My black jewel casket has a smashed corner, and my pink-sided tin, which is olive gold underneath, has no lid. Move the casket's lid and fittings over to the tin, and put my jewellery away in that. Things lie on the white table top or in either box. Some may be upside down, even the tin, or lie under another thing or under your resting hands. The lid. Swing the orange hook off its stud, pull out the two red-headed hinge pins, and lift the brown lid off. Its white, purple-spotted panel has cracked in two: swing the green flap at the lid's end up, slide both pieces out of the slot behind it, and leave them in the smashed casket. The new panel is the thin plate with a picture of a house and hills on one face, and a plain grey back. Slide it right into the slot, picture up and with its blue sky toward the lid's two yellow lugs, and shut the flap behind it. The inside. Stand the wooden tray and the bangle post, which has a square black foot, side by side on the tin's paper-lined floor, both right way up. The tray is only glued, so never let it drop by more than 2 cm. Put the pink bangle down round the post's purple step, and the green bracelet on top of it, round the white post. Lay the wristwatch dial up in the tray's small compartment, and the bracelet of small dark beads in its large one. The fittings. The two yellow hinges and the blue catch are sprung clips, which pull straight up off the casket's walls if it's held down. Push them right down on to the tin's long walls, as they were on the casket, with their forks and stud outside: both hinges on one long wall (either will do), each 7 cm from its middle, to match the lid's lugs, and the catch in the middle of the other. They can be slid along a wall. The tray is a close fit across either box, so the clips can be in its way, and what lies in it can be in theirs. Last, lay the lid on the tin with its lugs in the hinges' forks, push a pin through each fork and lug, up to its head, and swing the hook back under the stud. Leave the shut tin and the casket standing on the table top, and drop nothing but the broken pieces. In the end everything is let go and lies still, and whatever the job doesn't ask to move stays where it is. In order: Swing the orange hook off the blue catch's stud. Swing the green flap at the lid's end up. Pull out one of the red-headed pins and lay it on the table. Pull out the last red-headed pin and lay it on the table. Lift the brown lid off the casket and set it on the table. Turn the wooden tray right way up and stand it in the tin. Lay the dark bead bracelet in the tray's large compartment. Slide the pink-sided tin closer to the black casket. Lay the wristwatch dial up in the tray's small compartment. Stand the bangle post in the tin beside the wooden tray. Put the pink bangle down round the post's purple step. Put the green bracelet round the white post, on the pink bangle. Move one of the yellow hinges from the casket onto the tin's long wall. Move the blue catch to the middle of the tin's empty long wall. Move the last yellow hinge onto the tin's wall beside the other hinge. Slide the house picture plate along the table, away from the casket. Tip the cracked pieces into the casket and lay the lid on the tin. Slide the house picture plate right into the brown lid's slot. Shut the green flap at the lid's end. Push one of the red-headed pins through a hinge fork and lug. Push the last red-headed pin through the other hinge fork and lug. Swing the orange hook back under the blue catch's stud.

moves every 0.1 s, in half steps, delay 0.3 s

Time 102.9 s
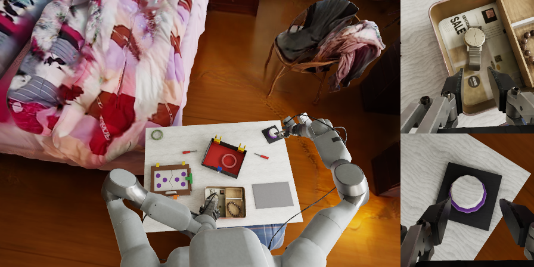C564 R609827412470586540579499562058e630718303 L515828309511592538596500472027e425734310

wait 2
L503516506500496500500
L507530511500494500500
L507538509500494500500
L505536509500494500500e523502511
L501524504e523490513
L501516508
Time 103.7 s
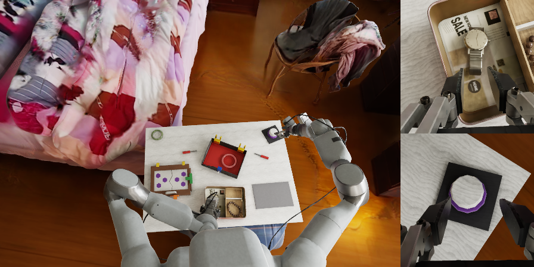C564 R609827412470586540579499562058e630718303 L516831311510592539597500475027e427736310

L501518508
L501518506
L502512502
L504510502e511490507
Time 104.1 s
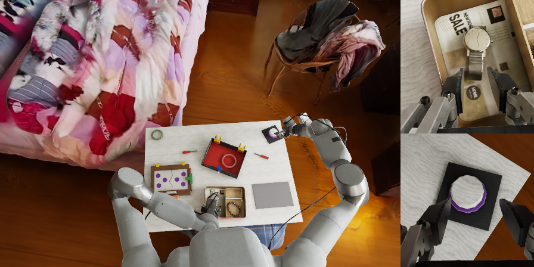C564 R609827412470586540579499562058e630718303 L517836313509592539597500477027e430736312

L503512504e511490507
L501512508
L499514506
L502510502
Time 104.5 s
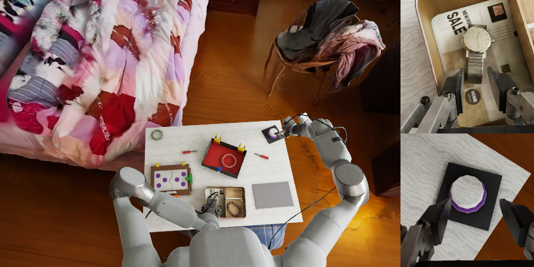C564 R609827412470586540579499562058e630718303 L517839313509592539597500477027e431736312

L500504498
hold
hold
hold
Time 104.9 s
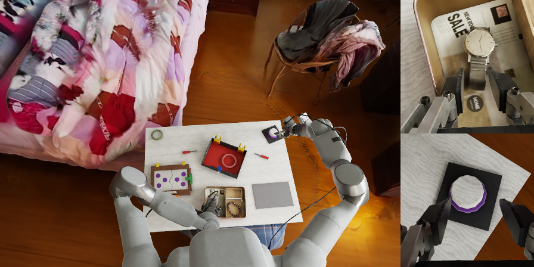C564 R609827412470586540579499562058e630718303 L517840315508591539597501478027e432736312

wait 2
L500502498500500500473
L500502498500500500473
L500502500500500500483
L500502500500500500483
L500502500500500500483
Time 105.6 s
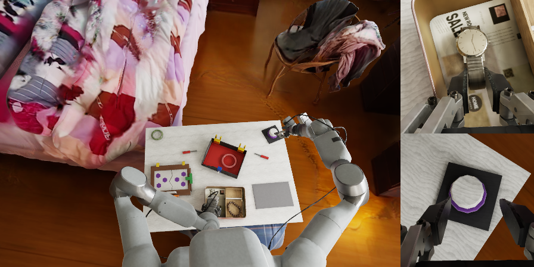C564 R609827412470586540579499562058e630718303 L517841315509591540597500477017e432736312

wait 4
L500478500
L500456500
L509442507500516498490
L515444512500530498490
L516458516502534498490
